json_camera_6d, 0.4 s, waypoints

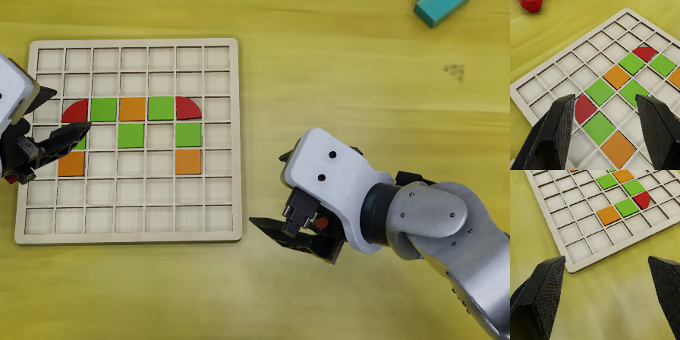R 17 20 653, -74 -15 66, 44 -85 29, 59. L -175 -56 679, 55 -38 74, 73 64 -21, 44. Camera 705, 0 -31 -95
{"right": {"position": [0.017, 0.020, 0.653], "rotation": [-0.514, -0.504, -0.694, 0.436, -0.850, 0.295], "gripper": 0.059}, "left": {"position": [-0.175, -0.056, 0.679], "rotation": [0.398, -0.664, -0.633, 0.734, 0.644, -0.215], "gripper": 0.044}}

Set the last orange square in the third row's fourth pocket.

{"right": {"position": [0.016, 0.017, 0.650], "rotation": [-0.518, -0.489, -0.702, 0.430, -0.858, 0.281], "gripper": 0.059}, "left": {"position": [-0.179, -0.055, 0.677], "rotation": [0.391, -0.662, -0.640, 0.737, 0.642, -0.214], "gripper": 0.044}}
